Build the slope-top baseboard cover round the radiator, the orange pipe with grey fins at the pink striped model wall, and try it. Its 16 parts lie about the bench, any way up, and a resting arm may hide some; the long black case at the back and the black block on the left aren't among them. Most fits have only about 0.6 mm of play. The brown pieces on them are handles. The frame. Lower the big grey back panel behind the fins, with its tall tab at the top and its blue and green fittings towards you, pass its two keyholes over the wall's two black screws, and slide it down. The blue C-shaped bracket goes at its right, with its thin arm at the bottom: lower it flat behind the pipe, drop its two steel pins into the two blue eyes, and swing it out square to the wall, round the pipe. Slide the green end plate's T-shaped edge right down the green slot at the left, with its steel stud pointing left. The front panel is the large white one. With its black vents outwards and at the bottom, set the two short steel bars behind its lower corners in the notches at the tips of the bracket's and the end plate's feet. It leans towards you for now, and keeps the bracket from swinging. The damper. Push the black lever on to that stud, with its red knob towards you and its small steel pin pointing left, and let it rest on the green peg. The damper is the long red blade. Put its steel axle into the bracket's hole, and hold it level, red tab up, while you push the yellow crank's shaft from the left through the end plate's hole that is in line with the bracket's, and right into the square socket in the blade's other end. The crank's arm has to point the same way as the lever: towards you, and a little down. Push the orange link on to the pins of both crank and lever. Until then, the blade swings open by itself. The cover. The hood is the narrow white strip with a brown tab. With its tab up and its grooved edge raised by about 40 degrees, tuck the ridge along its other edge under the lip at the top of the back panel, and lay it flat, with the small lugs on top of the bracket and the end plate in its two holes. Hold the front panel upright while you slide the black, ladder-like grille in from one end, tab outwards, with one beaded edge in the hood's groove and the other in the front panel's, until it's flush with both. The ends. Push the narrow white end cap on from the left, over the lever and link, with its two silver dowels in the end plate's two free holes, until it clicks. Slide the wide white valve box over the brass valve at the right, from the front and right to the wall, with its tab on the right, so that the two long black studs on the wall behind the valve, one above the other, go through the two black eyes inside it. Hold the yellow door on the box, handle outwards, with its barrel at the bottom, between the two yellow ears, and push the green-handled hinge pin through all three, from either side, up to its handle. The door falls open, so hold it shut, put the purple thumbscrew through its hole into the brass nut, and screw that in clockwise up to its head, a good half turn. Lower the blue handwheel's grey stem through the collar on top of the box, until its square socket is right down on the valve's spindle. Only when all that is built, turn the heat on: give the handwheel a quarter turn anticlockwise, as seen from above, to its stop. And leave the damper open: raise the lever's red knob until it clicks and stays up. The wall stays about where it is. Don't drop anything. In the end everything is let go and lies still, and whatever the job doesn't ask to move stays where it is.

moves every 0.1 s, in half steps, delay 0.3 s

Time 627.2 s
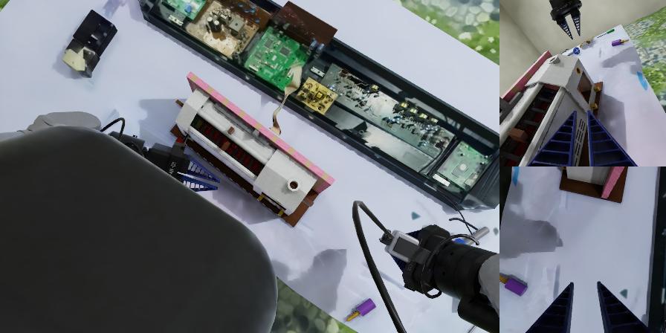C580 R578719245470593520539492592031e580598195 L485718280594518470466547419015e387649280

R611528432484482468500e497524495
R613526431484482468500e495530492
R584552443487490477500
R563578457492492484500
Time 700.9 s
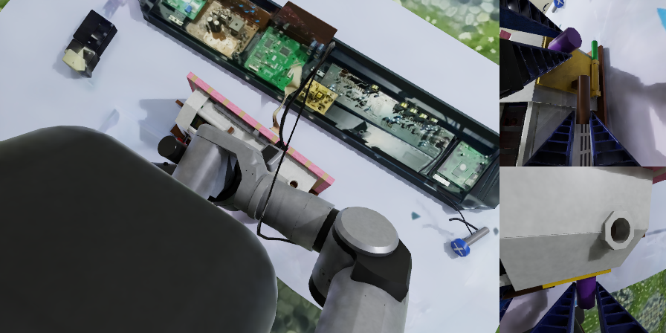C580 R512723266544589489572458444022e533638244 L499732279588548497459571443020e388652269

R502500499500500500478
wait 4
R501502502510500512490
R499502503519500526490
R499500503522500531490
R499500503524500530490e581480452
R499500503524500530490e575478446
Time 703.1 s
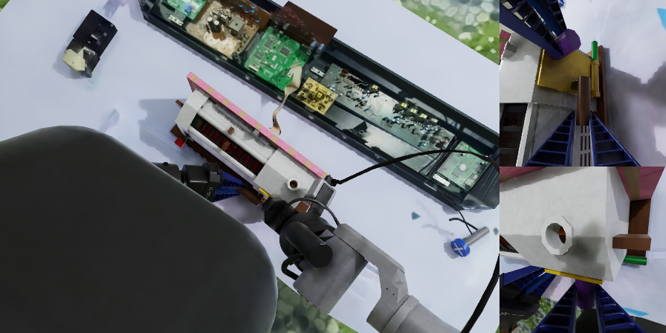C580 R511723268471584545568551447022e570626198 L499732279588548497459571443020e388652269

R504500502523502528490
R504500502523500528490
R504502502523498528490
R504502502523500528490
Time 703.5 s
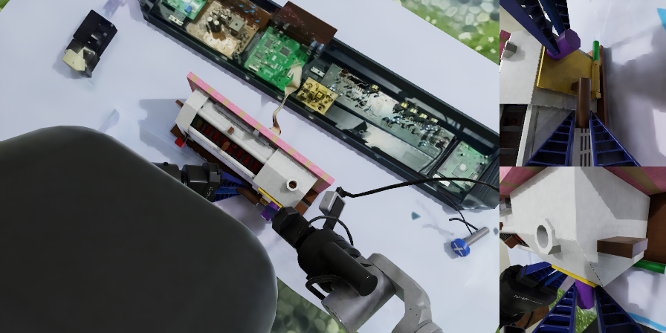C580 R510722268455567559553573457022e571624195 L499732279588548497459571443020e388652269

R504502502525500527490
R504502502524500530490
R501500502524500530490
R503502501514500515490e462546493
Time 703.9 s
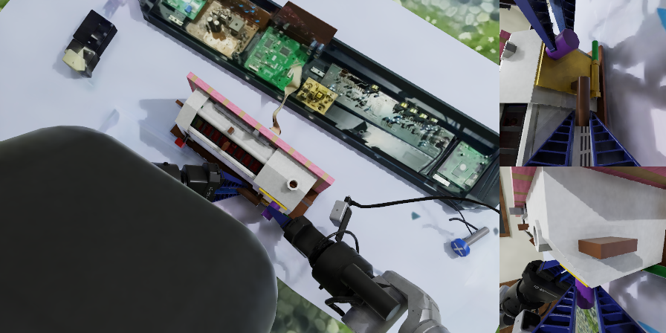C580 R511722268442544569535589472022e568628200 L499732279588548497459571443020e388652269

R503504501e485516488
R506500506
R502500503
hold
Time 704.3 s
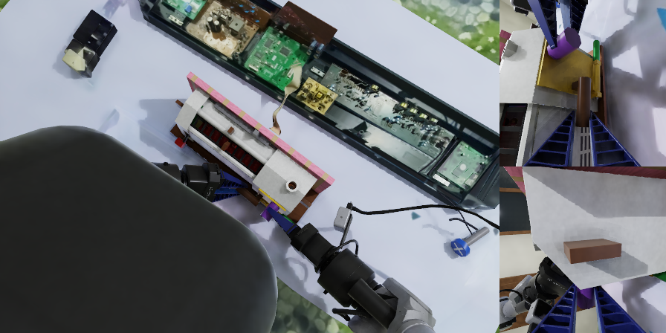C580 R510722268437529572523596481022e562637201 L499732279588548497459571443020e388652269

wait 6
R501500502500500500518
R501500502500500500518
R500500500500500500515
hold
hold
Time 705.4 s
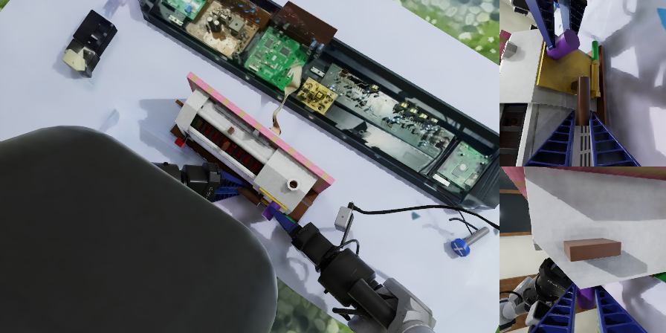C580 R511722269437529572523596481037e562637201 L499732279588548497459571443020e388652269

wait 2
R500504500481500474500
R501506497461500451500
R492490503459498448500e556418468
R490486499469498463500e529452474
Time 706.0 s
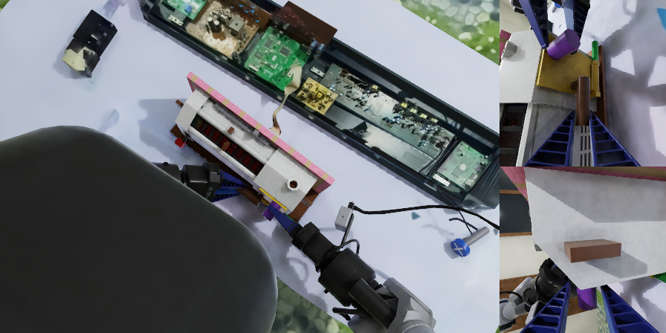C580 R512724268441538571530592476039e564634200 L499732279588548497459571443020e388652269

R488486500470498465500e510482475
R490488499479498475500
R488490503480498473500
R501498497480500473500
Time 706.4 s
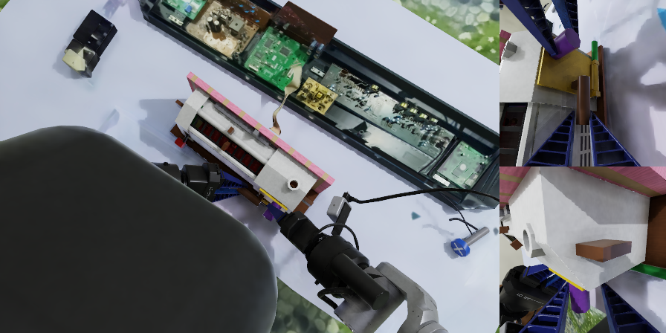C580 R512725268458571557556569455040e571624195 L499732279588548497459571443020e388652269

R490490507477500472500
R498498501481500474500
R491490508477498465500
R501500497460500450500
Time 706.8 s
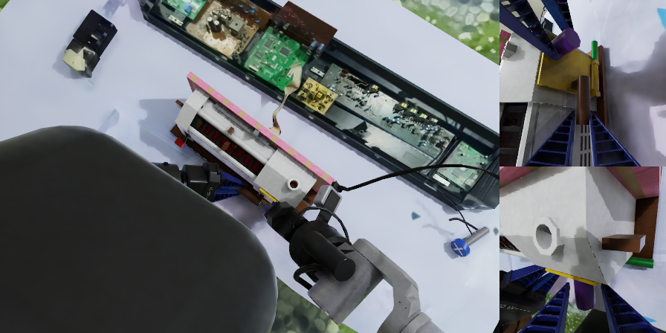C580 R513725266474587542568547444040e569628198 L499732279588548497459571443020e388652269

R490492507457496445500
R499494506457496442500
R503496505457498442500
R507498503456498440500e359514620
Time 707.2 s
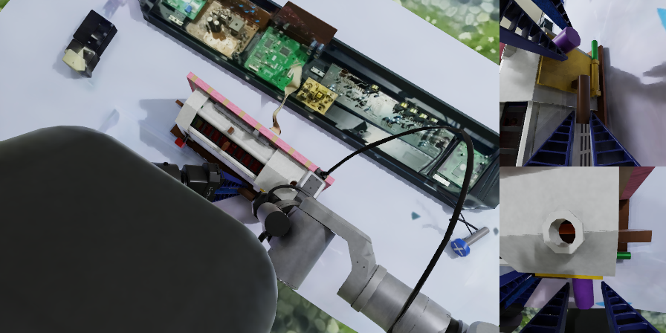C580 R512724266504598519578508438040e558634217 L499732279588548497459571443020e388652269

R507500503474500464500
R507502503493502490500
R510502501499500498460
R503500501500500500460
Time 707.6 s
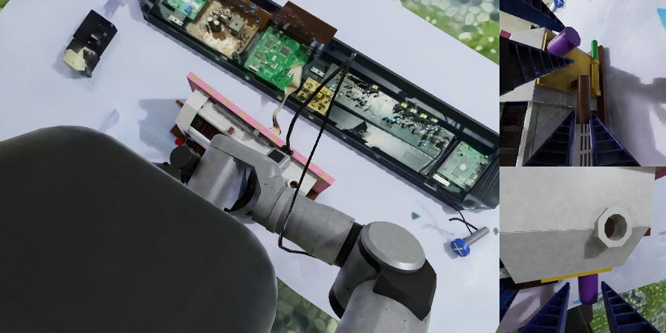C580 R511723266538592493574465443040e539639240 L499732279588548497459571443020e388652269

R501500502502500499475
R501500502502500499478
R501500502500500500478
R501500502500500500478
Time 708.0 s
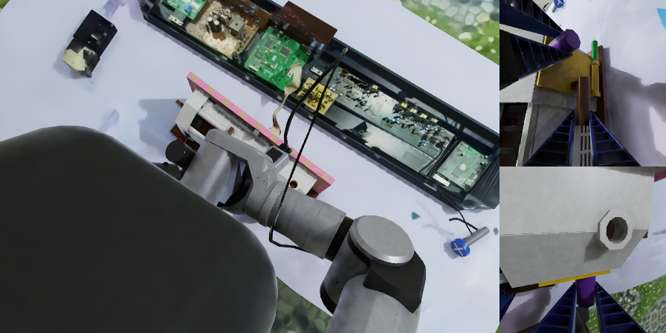C580 R512724266539592492573464442023e537639241 L499732279588548497459571443020e388652269

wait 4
R501500502510500512490
R499500503521500525490
R499500503524500530490
R499500503524500530490e576482444
R499500503524500530490e568482436
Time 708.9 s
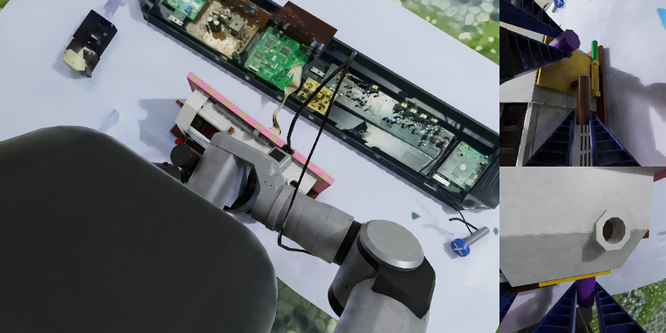C580 R512724267531595499576475440023e543638237 L499732279588548497459571443020e388652269

R499500503524500530490
R499500503524500530490
R499500503524500530490
R499500503524502530490
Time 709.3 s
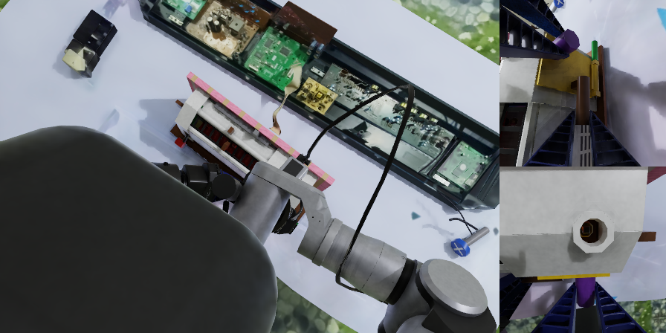C580 R512724267509598515579502438023e558634223 L499732279588548497459571443020e388652269

R499498503523502528490
R499498503523500528490
R501498502524500530490
R501500502524502530490e511484433
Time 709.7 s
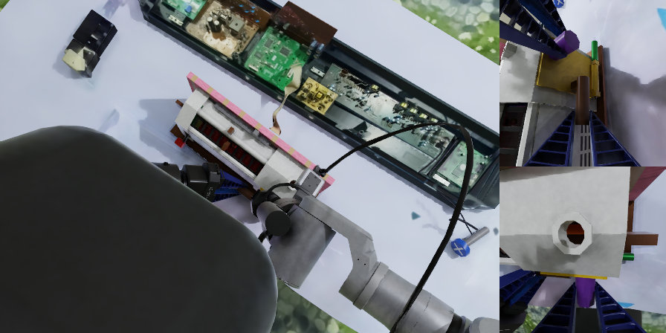C580 R511724268488594532575530441023e566630207 L499732279588548497459571443020e388652269

R501500502523502528490e506488446
R501498502523502528490
R501500502524502530490
R501500502524502530490
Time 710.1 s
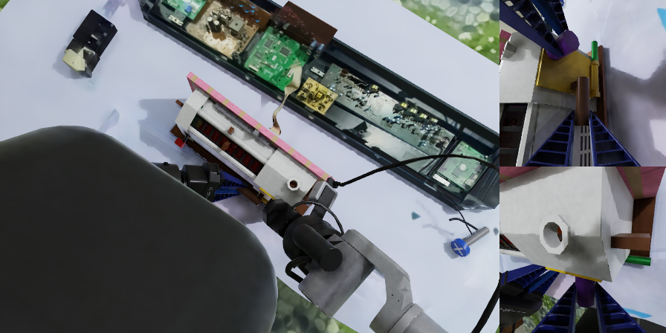C580 R511723268468582547566555449023e570626196 L499732279588548497459571443020e388652269

R503500501523500528490
R500500500500500500490
R500500500500500500490
R498494501505502508490
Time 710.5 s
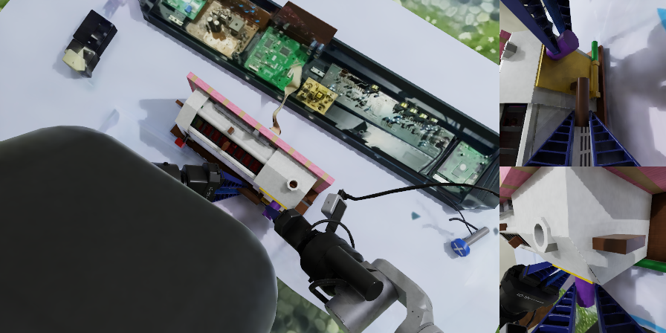C580 R511723268453563561550576460023e571624194 L499732279588548497459571443020e388652269

hold
hold
hold
R499498503504500507490 L498500501499500503500
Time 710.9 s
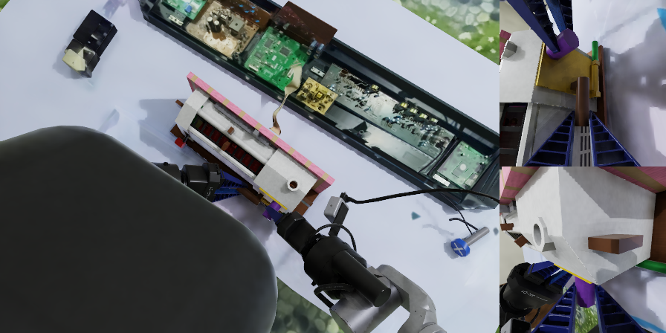C580 R511723268453564561551576459023e572623196 L499732279588548497459571443020e388652270

R502498503510500512490
R502500503513498513490
R502500503513498516490
R502500503513500516490
R500500500500500500490
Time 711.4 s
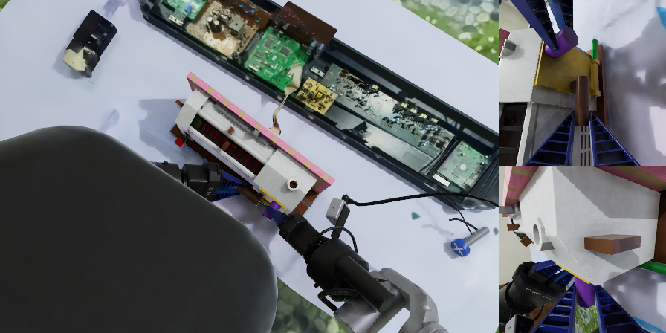C580 R511722268448556564545582464023e572624198 L498732279587549497458571443020e388652270

R500500500500500500490
hold
hold
hold
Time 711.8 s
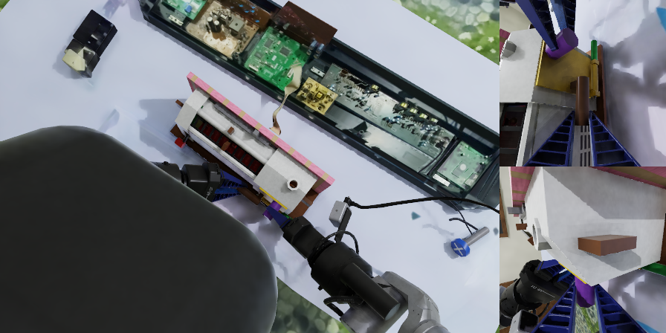C580 R511722268445551566540585467023e571625200 L498732279587549497458571443020e388652271

hold
R500500500500500500516 L500500500500500500509
R500500500500500500516 L500500500500500500509
R500500500500500500512 L500500500500500500506
hold
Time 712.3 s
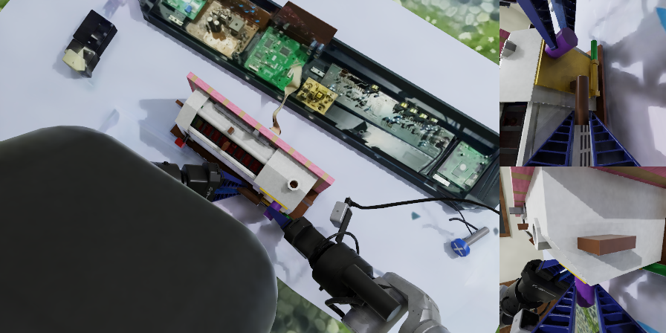C580 R511722268445550567540586468024e571626200 L498732279587549497458571443023e388652271

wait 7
R514486481 L477486501
R529472464 L453474502
R550472463498498497500 L451460506493500497500
R558476472497498495500 L465448508487502492500
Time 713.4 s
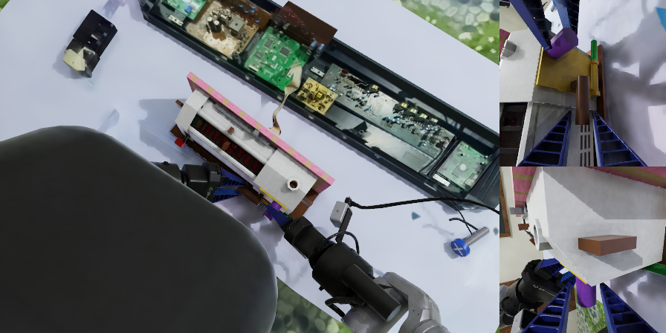C580 R512721267445550567540586468037e572623199 L497730279587549496458571443028e386650271

R587494494493496485527e517460489 L504420517468508480500
R606510510489496476527e514464503 L533398521451510472500
R627516523491502468515 L546388530452514469500
R623518513491502468500 L543394529450514471500
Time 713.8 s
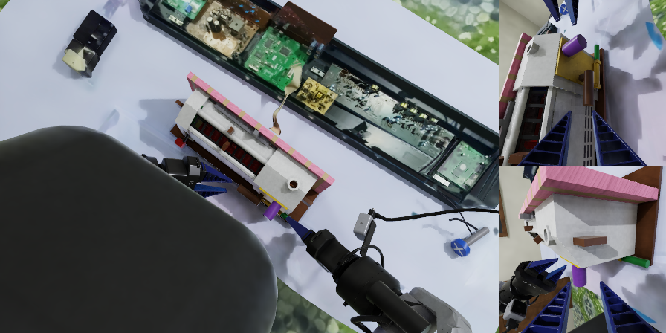C580 R524718260446556563544583465048e576615197 L490719280590541488462564434028e380645276

R621520500489506464500 L526442521473508484500
R624520496490512459500 L507488510
R618518487492518458500e500490457
R613518484494522458500e493506442
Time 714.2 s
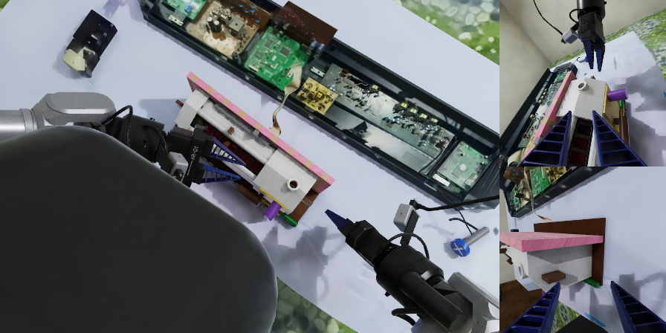C580 R551722263464572560562566458063e578609196 L499699285594517471466547419028e383643288

R611518473495528456500
R607518463496534453500
R601518453499540451500
R600520445499544448500
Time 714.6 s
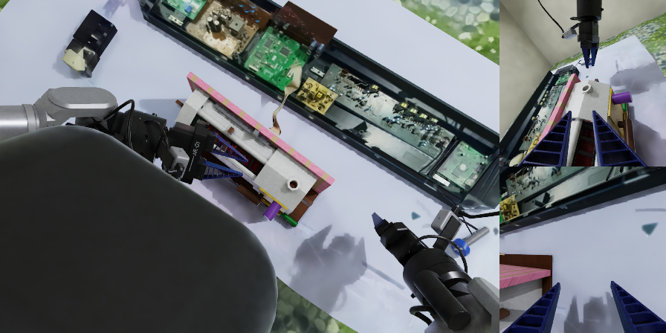C580 R577727260500582558573540444063e575611186 L499699285594517471466547419028e383643289

R589518435501546450500
R585518433501544450500
R583534451502536463500e407596501
R585548476500526474500e426586541
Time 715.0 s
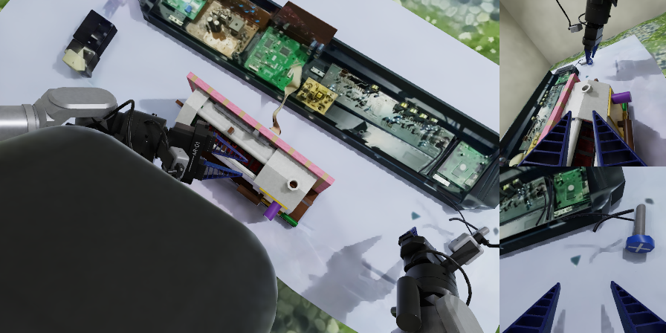C580 R599730250547572550563512424063e562627173 L499699285594517471466547419028e383643289

R553532487498514487500
R518510495
hold
R498498504
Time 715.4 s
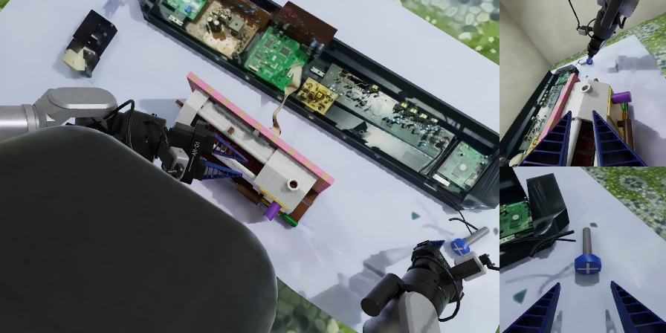C580 R613737243570560539549500413063e548642173 L498699285594517471466547419028e383643289

R498498504
hold
hold
hold
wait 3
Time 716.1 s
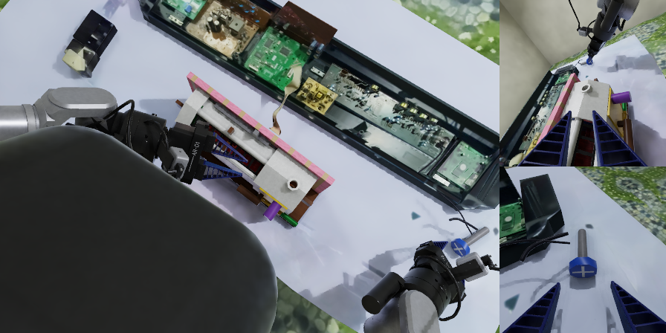C580 R613737243570560539549500413063e547644175 L498699285594517471466547419028e383643289

R513510508
R523520516
R526522519
R526520514
R521516510
R517512508
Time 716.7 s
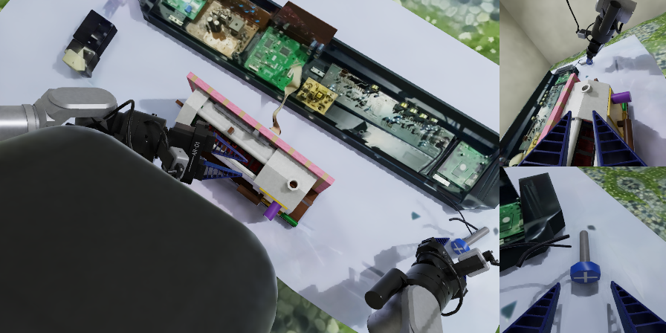C580 R617740246570560539549500413063e548645179 L498699285594517471466547419028e383643289

R510510505
R507506503
R504502502500500500460
R501500502500500500460
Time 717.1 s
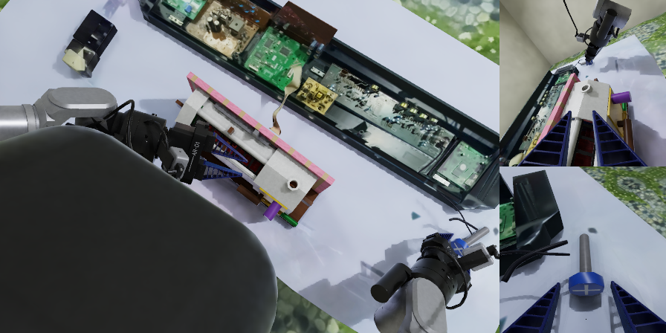C580 R620743247570560539549500413063e548647184 L498699285594517471466547419028e383643289

R501500502500500500460
R500500500500500500461
R500500500500500500461
R500502500500500500461
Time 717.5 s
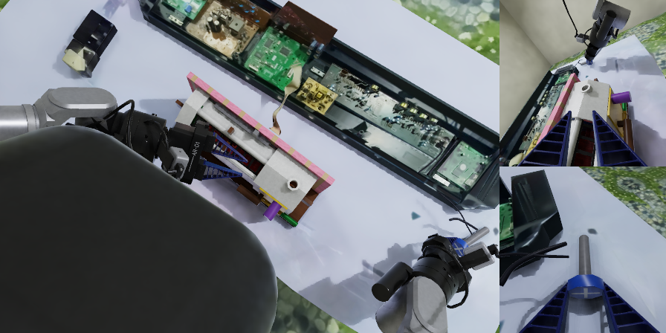C580 R620743248570560539549500413040e548647185 L498699285594517471466547419028e383643289

hold
hold
hold
hold
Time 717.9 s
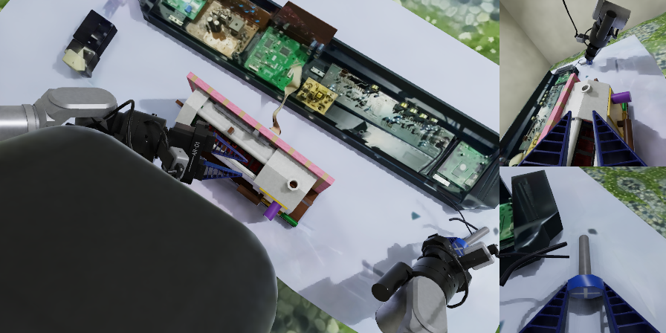C580 R620743248570560539549500413040e548646183 L498699285594517471466547419028e383643289

R490476492
R480452484
R471422478
R464408478
R435414473502512525490
R407426467504528547490
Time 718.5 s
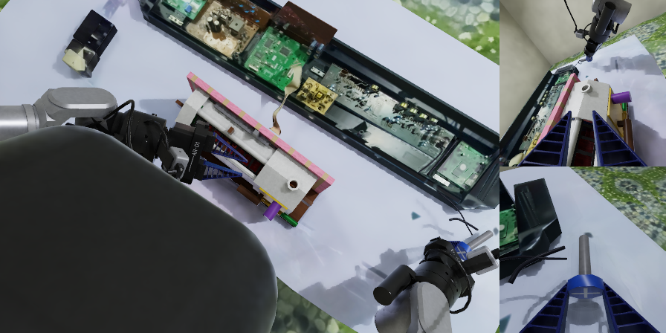C580 R618734244570560538548500412040e551640175 L498699285594517471466547419028e383643289

R392426484506532553490
R386430493507534555490e523442473
R385430510507534555490e517462489
R386432519506534553490
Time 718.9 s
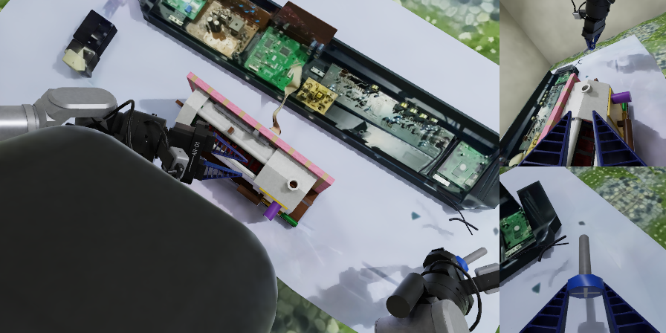C580 R601719237557578527529512405040e558627164 L498699285594517471466547419028e383643289

R393432537506530549490
R395436547506530546490
R398440557507530543490
R397444562507526543490
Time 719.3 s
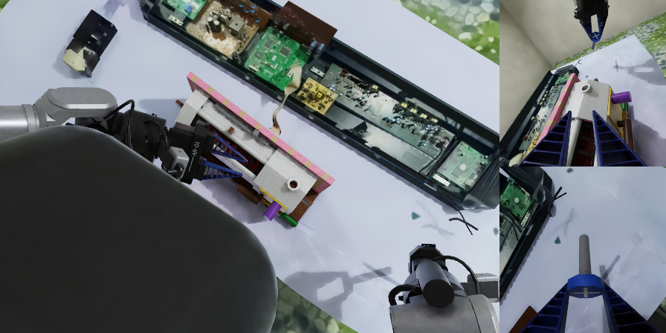C580 R576706240527594519496521402040e562621164 L498699285594517471466547419028e383643289

R400446570506524542490e495552555
R402448573503526538490e492556565
R405452578505526537490
R408456579504522536490
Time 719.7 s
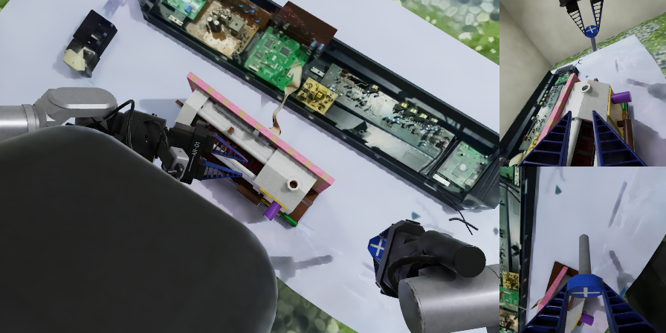C580 R554695251499598519468518407040e563626173 L498699285594517471466547419028e383643289

R406458580504520536490
R409458583503520534490
R426494570501516528490e486524552
R439526556503512522490e477524531
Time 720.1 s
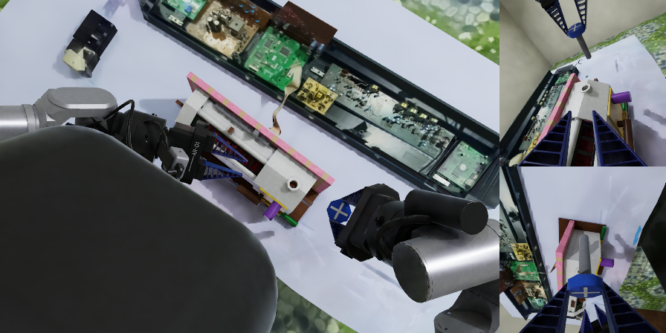C580 R534685268476594525447509416040e561636186 L498699285594517471466547419028e383643289

R469526525500508512490
R489508505
hold
hold
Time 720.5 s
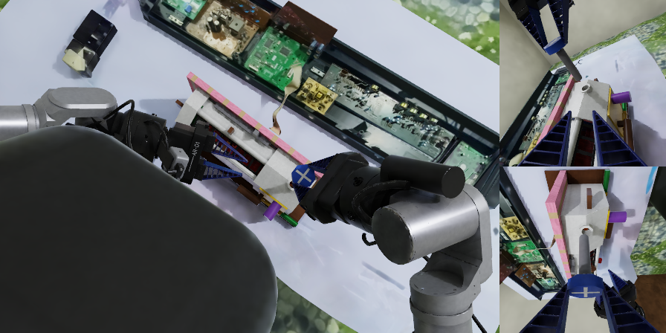C580 R522686280464589530438501422040e558641195 L498699285594517471466547419028e383643289

hold
R502506503492498505490
R506512506483498511490
R507508507490500507490
R506506506493500507490
R503508505489498509490
